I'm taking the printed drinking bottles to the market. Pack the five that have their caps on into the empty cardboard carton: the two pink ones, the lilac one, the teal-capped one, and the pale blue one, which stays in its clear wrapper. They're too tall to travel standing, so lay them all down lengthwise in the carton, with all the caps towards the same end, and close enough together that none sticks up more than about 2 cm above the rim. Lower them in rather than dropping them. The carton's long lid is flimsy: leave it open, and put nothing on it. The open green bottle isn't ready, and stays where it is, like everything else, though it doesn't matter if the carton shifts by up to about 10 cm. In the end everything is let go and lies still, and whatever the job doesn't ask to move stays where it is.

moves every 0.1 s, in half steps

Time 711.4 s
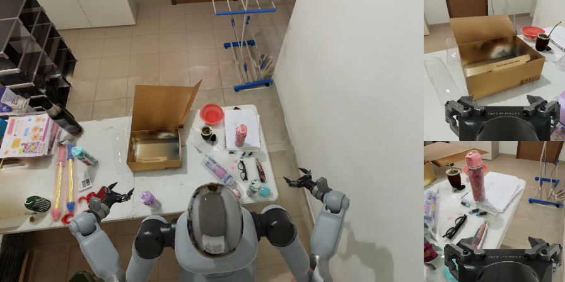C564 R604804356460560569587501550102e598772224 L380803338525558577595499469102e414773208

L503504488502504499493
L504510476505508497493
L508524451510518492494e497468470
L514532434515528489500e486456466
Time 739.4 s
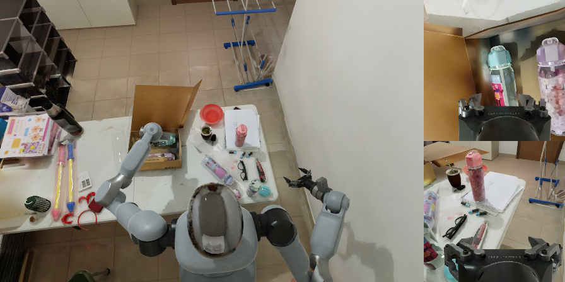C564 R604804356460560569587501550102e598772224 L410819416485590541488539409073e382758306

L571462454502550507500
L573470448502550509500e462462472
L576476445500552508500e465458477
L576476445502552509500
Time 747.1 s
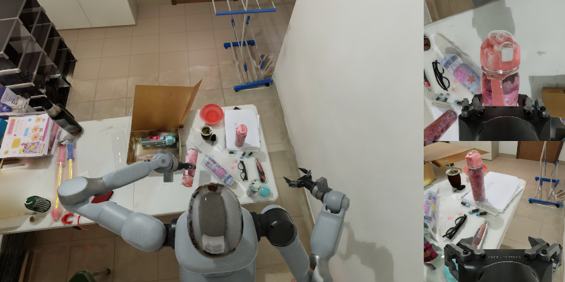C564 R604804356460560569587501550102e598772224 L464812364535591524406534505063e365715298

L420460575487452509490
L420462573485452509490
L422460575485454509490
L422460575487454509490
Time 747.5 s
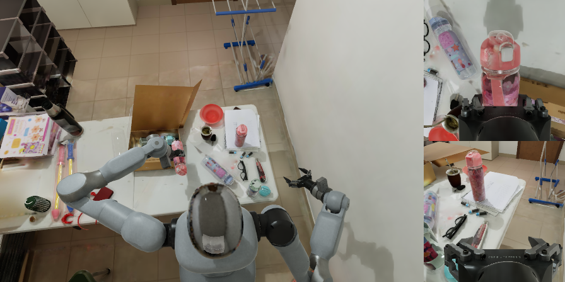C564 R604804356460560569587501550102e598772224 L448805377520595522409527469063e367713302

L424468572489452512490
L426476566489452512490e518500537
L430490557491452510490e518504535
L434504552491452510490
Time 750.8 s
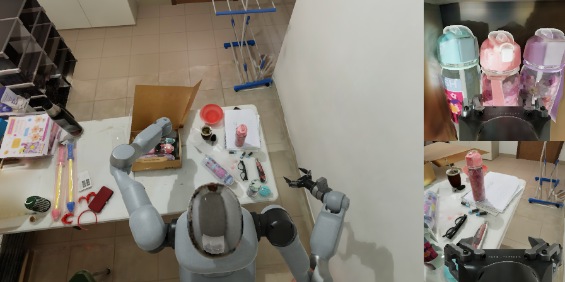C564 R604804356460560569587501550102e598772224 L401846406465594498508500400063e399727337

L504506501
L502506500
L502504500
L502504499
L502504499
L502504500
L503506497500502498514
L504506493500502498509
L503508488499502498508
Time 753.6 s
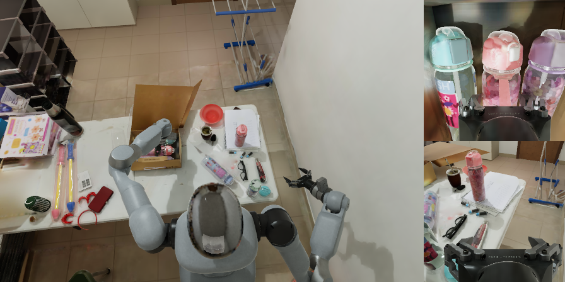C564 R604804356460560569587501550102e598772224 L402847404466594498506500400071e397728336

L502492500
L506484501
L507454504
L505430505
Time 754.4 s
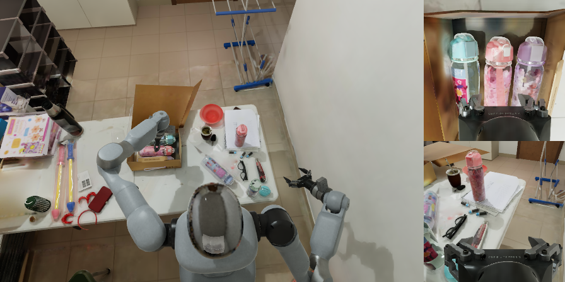C564 R604804356460560569587501550102e598772224 L406827404471596498509501400071e391716333

L573438506514496470500
L593450507515496463500e463484466
L608464506516496459500e464502464
L611466509517496457500
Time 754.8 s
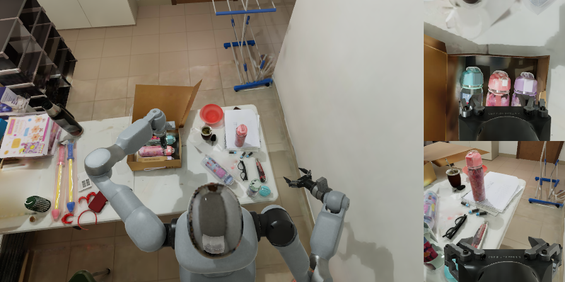C564 R604804356460560569587501550102e598772224 L427817405501600508514508401071e382715325

L614474504517496455500
L614476504517496455500
L617480502519492457500
L618482505520490462500
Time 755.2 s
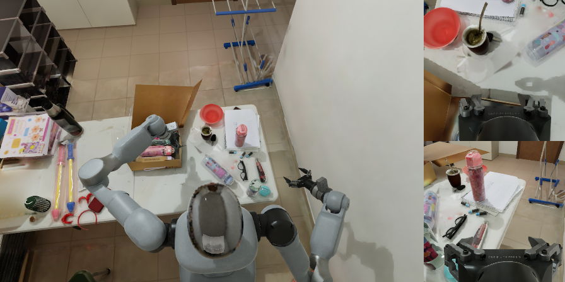C564 R604804356460560569587501550102e598772224 L451812406531593522524515404071e377724317

L620492499521486466500
L624496500522482468500
L627504496521478472500
L629506497521474474500
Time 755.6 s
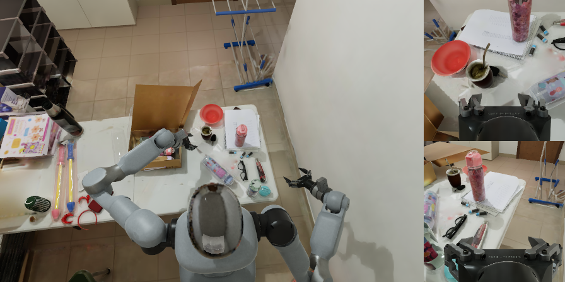C564 R604804356460560569587501550102e598772224 L474812408544579542543523413071e377737313

L637508495521476474500
L636510493521478474500e543582509
L626506498518484469500e545570509
L619506501516490467500
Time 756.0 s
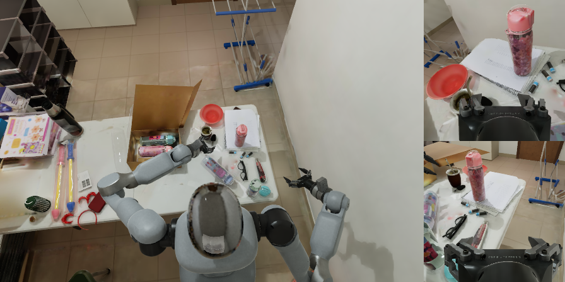C564 R604804356460560569587501550102e598772224 L499813408551562560560523424071e384753313

L601510509513496464500
L592508512512502462500
L573508522510506459500
L573510522511512457500
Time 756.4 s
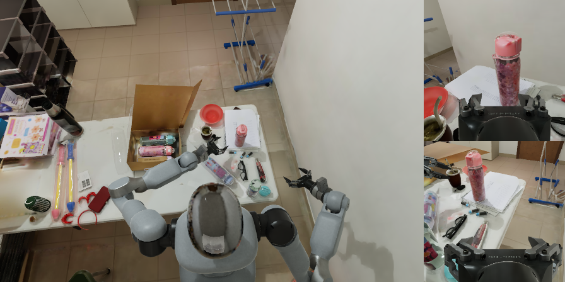C564 R604804356460560569587501550102e598772224 L517813409566542562563513424071e391763312

L559512527510512461500
L551514525507510465500
L534510521506506475500e546540499
L521510515503504486500e536532497
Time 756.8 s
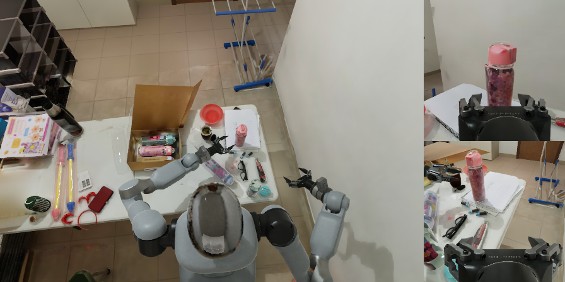C564 R604804356460560569587501550102e598772224 L528815412580519557558501419071e399771312

L512504511501500494500
L508498510
L505496503
L505496503
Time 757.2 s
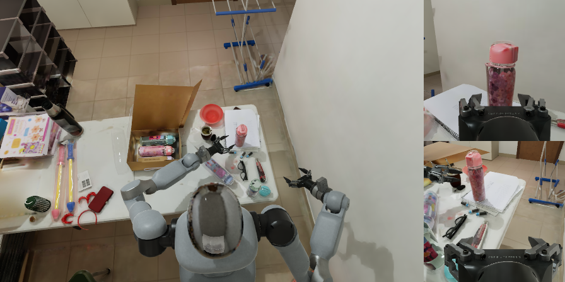C564 R604804356460560569587501550102e598772224 L528815413580518558559500419071e401773312

L505496503
L505496503
L506496501
L506496501
L506496501
L506496501
L506496501
L503498503
hold
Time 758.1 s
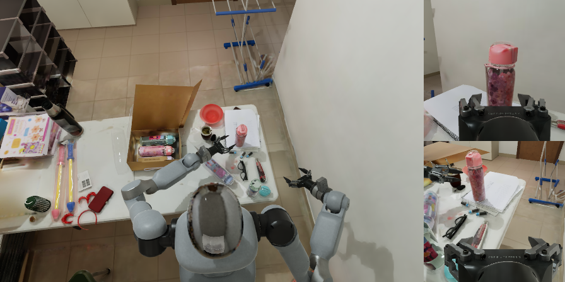C564 R604804356460560569587501550102e598772224 L529815413580518558558500419071e402773312

hold
hold
hold
L511498507502502499523
L520500509504502499523
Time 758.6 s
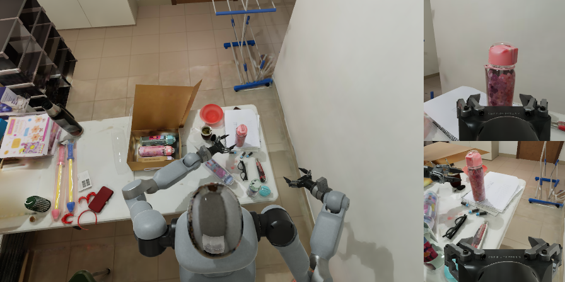C564 R604804356460560569587501550102e598772224 L530815414580517557558501419083e404774313

L542508523504500501517
L558514533506500501505
L563514536
L550520539
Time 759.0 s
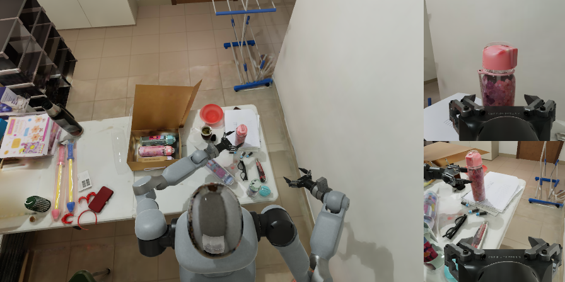C564 R604804356460560569587501550102e598772224 L541815419581514558558504418094e413776318

L534516529e548510514
L522512518e533508506
L506512510
L500508502
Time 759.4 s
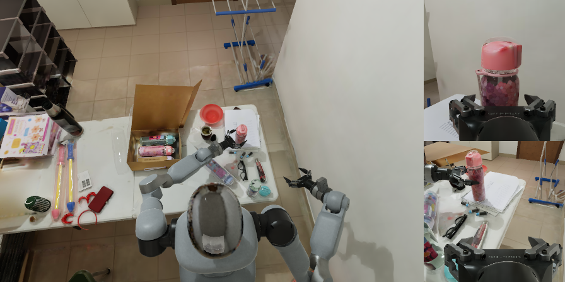C564 R604804356460560569587501550102e598772224 L546817423580515558558504419094e420777320

L498504500
hold
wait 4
L498502500500500500460
L498502500500500500460
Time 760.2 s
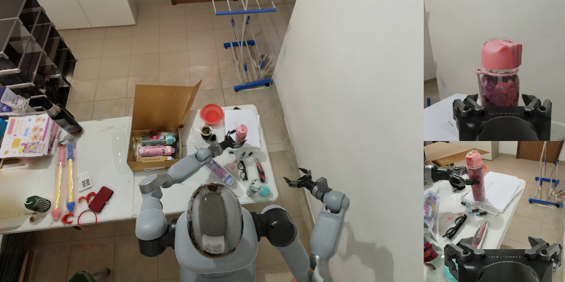C564 R604804356460560569587501550102e598772224 L546817423580515558558504418076e420777320

L498502500500500500460
L498502500500500500460
L498502500500500500460
L498502500500500500460
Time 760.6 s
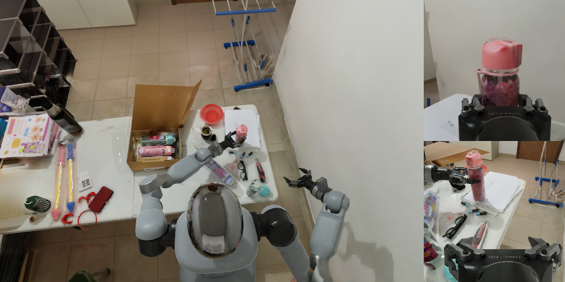C564 R604804356460560569587501550102e598772224 L546817423580515558558504418064e420777320

L498502500500500500460
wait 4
L496494499
L493486496
L469468484493508511490
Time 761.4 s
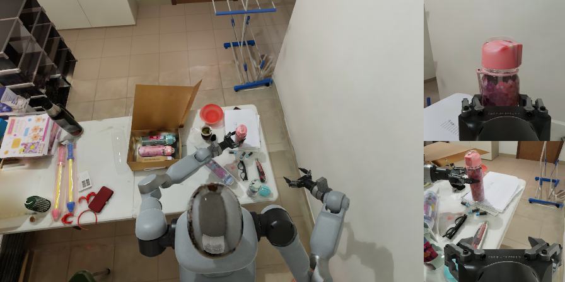C564 R604804356460560569587501550102e598772224 L545817423580516557557504418064e419777320

L447450472489514520490
L429428470487518526490
L436422457485522527490
L428422459486524532490
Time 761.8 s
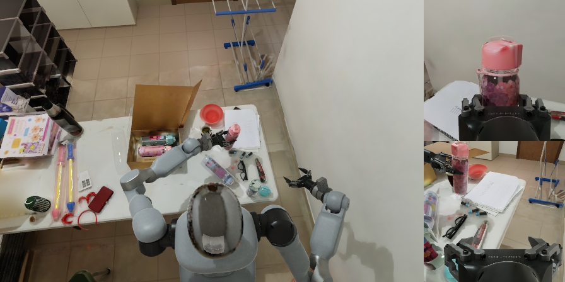C564 R604804356460560569587501550102e598772224 L529808415581540542545503411064e401762322

L419430459487526534490e441418514
L408444465489524534490e446420509
L402450472494522533490
L392462479500520533490
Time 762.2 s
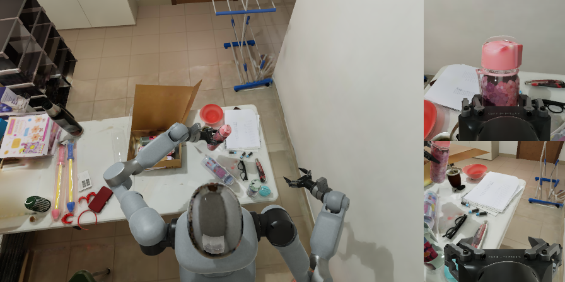C564 R604804356460560569587501550102e598772224 L512800408575561526529504405064e391747324

L387470482504518532490
L378482486507518531490
L377482488509518529490
L374484491511518530490
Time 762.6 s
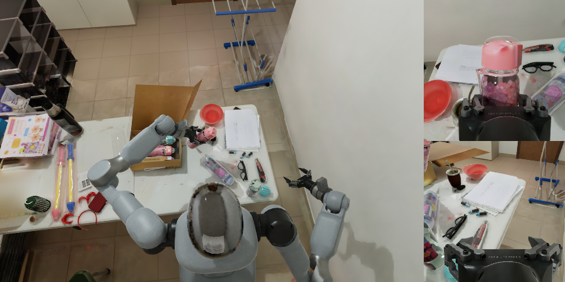C564 R604804356460560569587501550102e598772224 L487797404563575519514513402064e381733321

L377484488511518530490
L379484490511518530490
L379484489509518529490
L381492489505514530490e478480472
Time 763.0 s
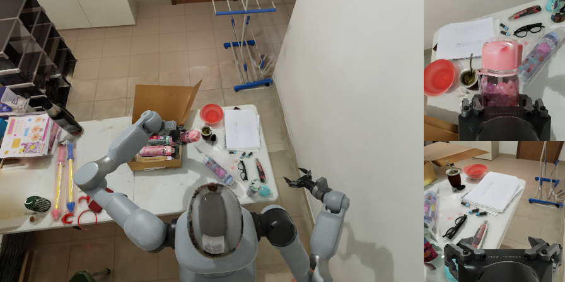C564 R604804356460560569587501550102e598772224 L461795402548586517497521402064e374723315

L383502491502510532490e483488477
L393516492495504530490
L392528494490500533490
L397546493483492535490
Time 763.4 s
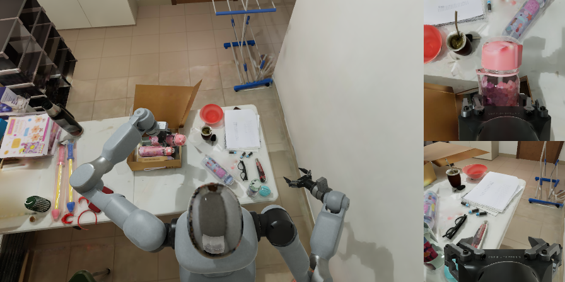C564 R604804356460560569587501550102e598772224 L434800399523597511489514402064e373720313

L407558493477488535490
L413566493472486536490
L408568496472484536490
L416564498475484535490
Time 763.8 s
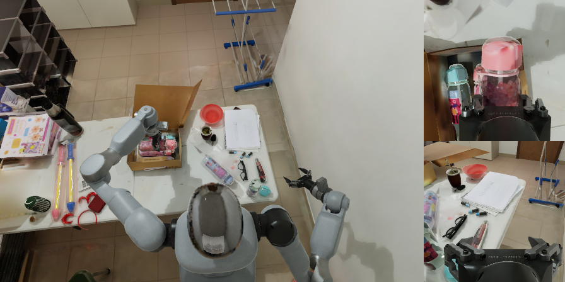C564 R604804356460560569587501550102e598772224 L417812396500600495496495400064e379719321

L422560499478484532490e557488560
L447544499484488523490e546482546
L458522504492492517490
L484504508497496505490
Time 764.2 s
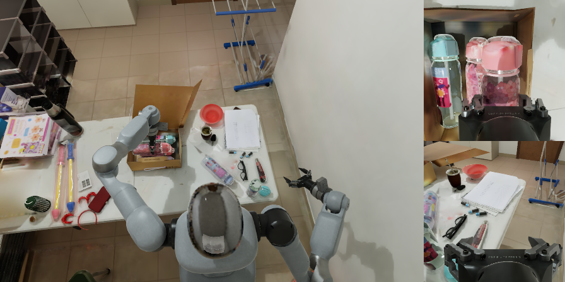C564 R604804356460560569587501550102e598772224 L405822395485597482507483402064e388718330

L499500506
L505500503
L508500502
L508498502
L510498502
L510498502
L508498502
L508498502
L508498502
L507498504
L507498504
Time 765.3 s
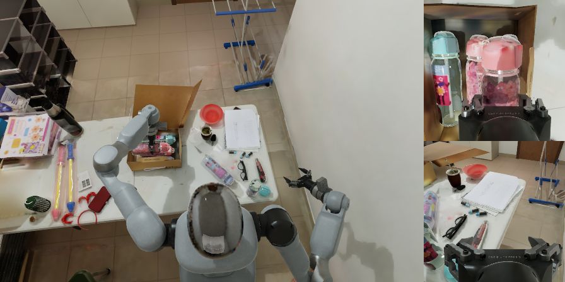C564 R604804356460560569587501550102e598772224 L404822395484597481507482402064e388718331

L507498504
L505498503
L505498503
hold
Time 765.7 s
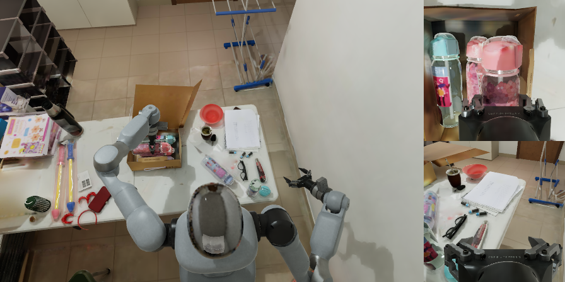C564 R604804356460560569587501550102e598772224 L405822395485597481507482402064e389718331

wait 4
L500506500
L500512498
L501530496
L501544494501500502490e510496509
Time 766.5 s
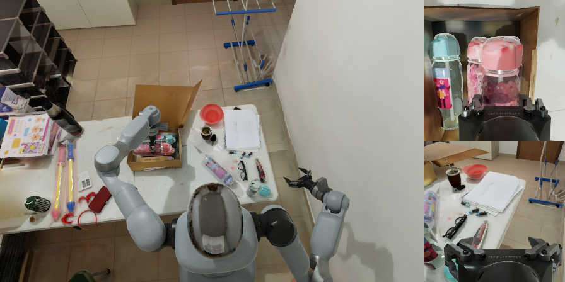C564 R604804356460560569587501550102e598772224 L405824396485597482507483402064e389719331

L501548494e514494512
L495540495
L499528498
L499522496
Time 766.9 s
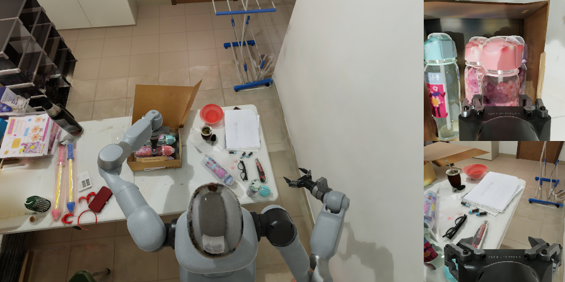C564 R604804356460560569587501550102e598772224 L405832395483597482507483402064e391719333

L500510500
L498504500e503490503
L500502498e503488503
hold
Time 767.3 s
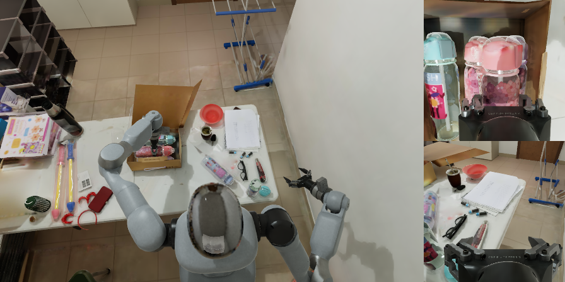C564 R604804356460560569587501550102e598772224 L405833395484597482507483402064e392718333

hold
L500502500500500500514
L500502500500500500509
L500502500500500500508
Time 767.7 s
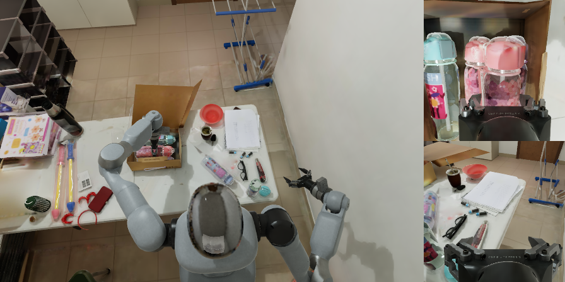C564 R604804356460560569587501550102e598772224 L405833395484597482507483402072e392718333

hold
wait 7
L502492500
L503484503
L511460505499502498500
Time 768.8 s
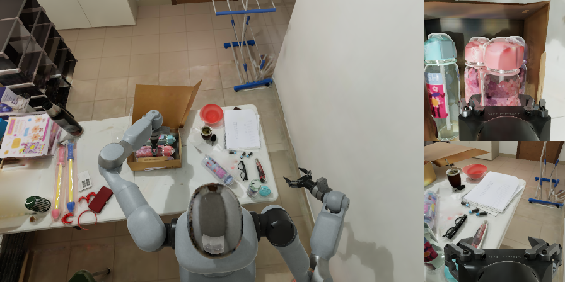C564 R604804356460560569587501550102e598772224 L405832395484597482507483402072e392718334

L517444506499504496500
L537438507497510489500e505450503
L555442501494514482500e509452506
L566448500493520480500
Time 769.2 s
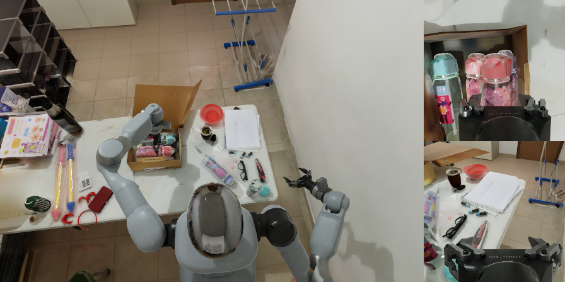C564 R604804356460560569587501550102e598772224 L413821396490597480499480402072e393710334

L581454496490524475500
L597466491492528473500
L605476491494528474500
L610490480497526479500e525486516
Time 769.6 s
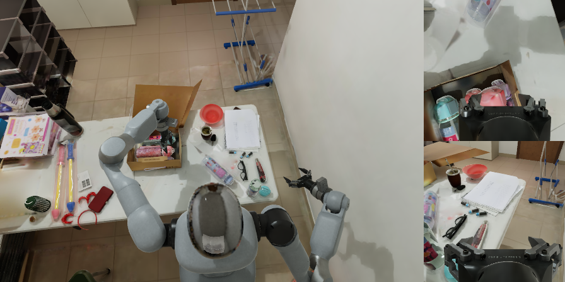C564 R604804356460560569587501550102e598772224 L434814393505596474475476406072e396709337

L615500477500526484500e529482517
L609508469504526491500
L614516464506524493500
L617518461508522494500
